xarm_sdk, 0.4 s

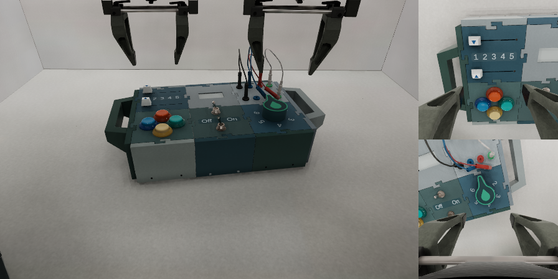R 309 -108 183, -1 -1 -100, -12 -99 1, 68. L 376 112 171, -2 2 -100, 16 -99 -2, 68. Camera -108 1 333, 82 2 -58, 3 -100 0
right.set_servo_cartesian([308.9, -107.8, 183.1, 179.4, 0.2, -6.7])
right.set_gripper_position(839)
left.set_servo_cartesian([376.2, 112.1, 171.0, -178.9, 0.8, 9.4])
left.set_gripper_position(838)

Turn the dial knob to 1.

right.set_servo_cartesian([308.8, -106.7, 184.9, 179.5, -0.1, -6.4])
right.set_gripper_position(850)
left.set_servo_cartesian([377.0, 108.9, 172.1, -179.0, 0.7, 9.2])
left.set_gripper_position(845)
